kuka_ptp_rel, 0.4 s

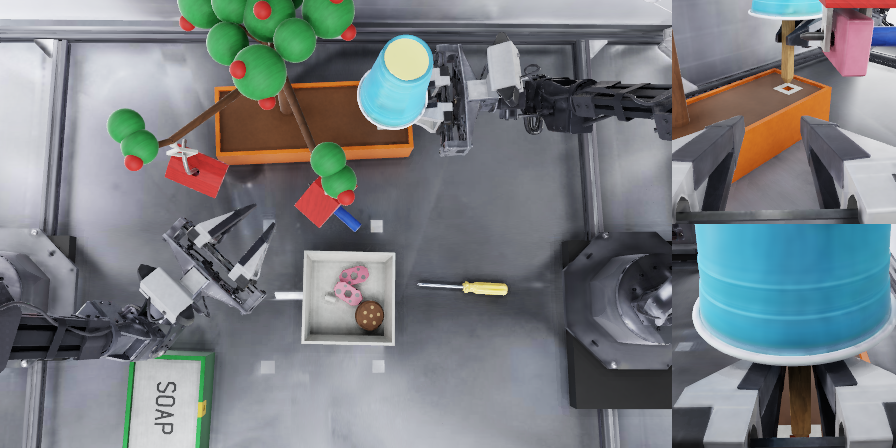R joints -61 29 36 -67 -78 23, 273 -97 125, -6 100 -1, 100 6 0, 12. L joints -13 21 54 -60 -85 13, 102 85 138, 73 -68 2, -68 -73 1, 31. Camera -6 -5 883, 14 -2 -99, 0 -100 2

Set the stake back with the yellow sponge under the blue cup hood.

R: PTP_REL {A1 0.00, A2 1.10, A3 -0.10, A4 0.17, A5 -0.38, A6 -0.91}
R: GRIP(0.0)
L: GRIP(32.4)
